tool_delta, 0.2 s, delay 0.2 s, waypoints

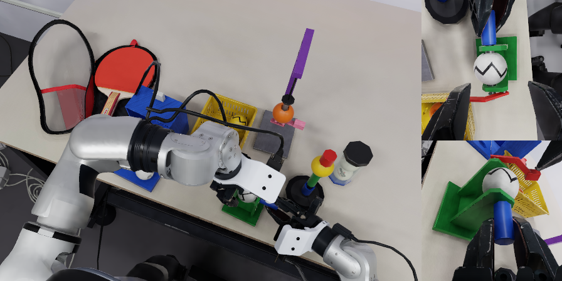R 116 613 198, -67 31 67, 31 -70 64, 16. L 54 570 211, 30 95 0, -47 15 -87, 53. Camera 687, 0 88 48, 100 0 0

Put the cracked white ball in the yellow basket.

R500501500500501500484 L499494496502501497501
